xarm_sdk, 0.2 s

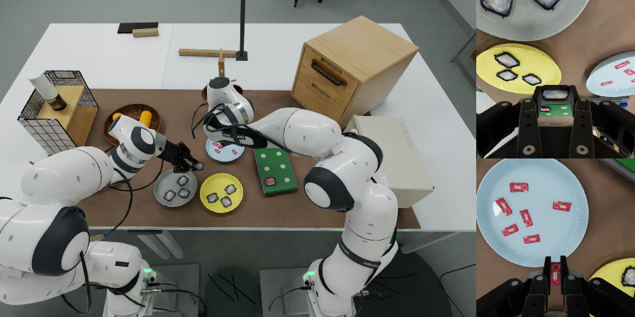R 505 32 118, 3 0 -100, -78 -63 -3, 13. L 393 151 119, 1 -64 -77, 100 2 -1, 37. Camera -156 -12 1037, 53 -2 -85, -1 -100 2
right.set_servo_cartesian([505.0, 31.8, 117.9, -178.5, -1.0, -50.9])
right.set_gripper_position(124)
left.set_servo_cartesian([392.6, 150.7, 118.6, -179.5, 39.9, 91.8])
left.set_gripper_position(358)

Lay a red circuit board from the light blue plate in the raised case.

right.set_servo_cartesian([471.6, 48.7, 140.6, -180.3, -0.1, -73.4])
right.set_gripper_position(0)
left.set_gripper_position(0)
